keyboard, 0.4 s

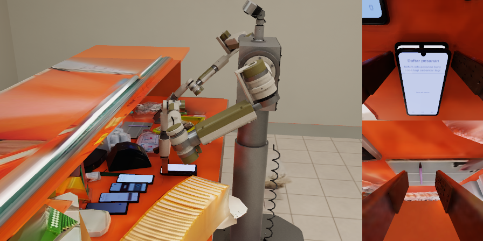R -150 805 2269, -66 75 9, -12 0 -99, 39. L -73 850 1702, 0 100 0, 4 0 100, 84. Camera 884, 0 34 94, 100 0 0

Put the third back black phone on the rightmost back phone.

R> x1 L> a5 r16 s2 i1 j1
